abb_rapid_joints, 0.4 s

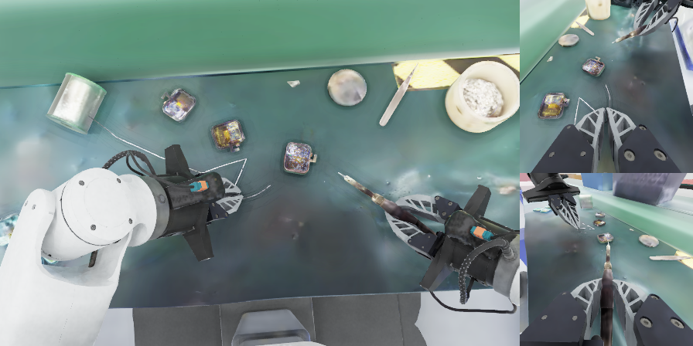R joints -155 -47 104 -123 15 -3 30, 193 -185 28, 49 64 -59, 79 -61 0, 17. L joints 114 -67 -78 -124 33 30 -69, 234 40 22, 15 -61 -78, -97 -24 0, 1. Camera 126 11 812, 17 -1 -99, -7 -100 0
T_ROB_R: MoveAbsJ [-155.2,-47.1,103.7,-123.2,14.5,-2.6,29.6], vmax, fine, tool0;
T_ROB_R: g_MoveTo 17.2;
T_ROB_L: MoveAbsJ [114.0,-67.1,-77.7,-124.4,32.5,29.5,-69.1], vmax, fine, tool0;
T_ROB_L: g_MoveTo 0.9;

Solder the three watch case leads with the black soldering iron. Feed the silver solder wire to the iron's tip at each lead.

T_ROB_R: MoveAbsJ [-153.9,-47.3,102.1,-121.4,13.8,-3.5,29.2], vmax, fine, tool0;
T_ROB_R: g_MoveTo 0.0;
T_ROB_L: MoveAbsJ [113.8,-66.2,-76.9,-123.5,31.3,29.5,-67.4], vmax, fine, tool0;
T_ROB_L: g_MoveTo 0.0;
